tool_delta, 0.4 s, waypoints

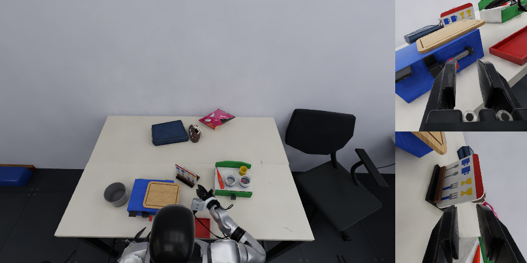R 16 907 422, -54 22 81, 20 -90 38, 24. L -208 937 235, 50 1 86, 82 29 -49, 24. Camera 1008, 1 75 66, 100 -1 0

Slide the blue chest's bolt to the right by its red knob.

R560450492486547456501 L474489517524482464501
